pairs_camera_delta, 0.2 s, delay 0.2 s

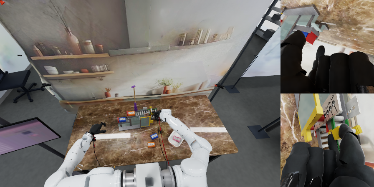R 123 192 1203, -60 -44 66, -25 -68 -68, 20, tips 12 -127 206, 17 -158 189, -24 -127 100, -12 -129 91, 9 -120 82. L -333 330 1173, 80 22 56, -25 -72 64, 39, tips -31 118 205, -18 163 198, -28 125 101, -16 122 93, 2 118 86. Camera 1237, -2 -66 -75

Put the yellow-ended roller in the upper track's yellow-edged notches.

R: position x=+0 y=+9 z=+3 rotation rx=+4.3 ry=-0.3 rz=+0.2 grip=-20 thumb thumb_x=+0 thumb_y=+0 thumb_z=+0 index index_x=+0 index_y=+0 index_z=+0 little little_x=+0 little_y=+0 little_z=+0 | L: position x=+0 y=+0 z=+0 grip=+3 thumb thumb_x=+0 thumb_y=+0 thumb_z=+0 index index_x=+0 index_y=+0 index_z=+0 middle middle_x=+0 middle_y=+0 middle_z=+0
